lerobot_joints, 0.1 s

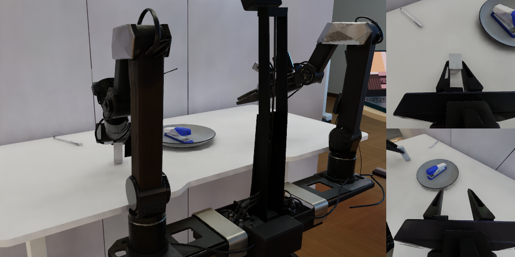R joints 12 87 -22 -39 32 -15, 300 -179 127, 65 67 -37, 72 -70 1, 57. L joints -5 86 -16 -32 -15 12, 296 266 61, 74 -30 -60, -40 -91 -3, 25. Camera -647 646 386, 80 -53 -28, -55 -83 0
{"right_j1.pos": 11.6, "right_j2.pos": 86.9, "right_j3.pos": -22.0, "right_j4.pos": -39.0, "right_j5.pos": 32.2, "right_j6.pos": -14.5, "right_grip.pos": 59, "left_j1.pos": -5.1, "left_j2.pos": 85.6, "left_j3.pos": -16.3, "left_j4.pos": -31.7, "left_j5.pos": -14.6, "left_j6.pos": 12.4, "left_grip.pos": 26}

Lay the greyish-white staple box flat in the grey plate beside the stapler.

{"right_j1.pos": 11.6, "right_j2.pos": 86.9, "right_j3.pos": -22.0, "right_j4.pos": -39.0, "right_j5.pos": 32.2, "right_j6.pos": -14.5, "right_grip.pos": 59, "left_j1.pos": -12.3, "left_j2.pos": 85.6, "left_j3.pos": -33.0, "left_j4.pos": -15.0, "left_j5.pos": -11.7, "left_j6.pos": 24.8, "left_grip.pos": 15}
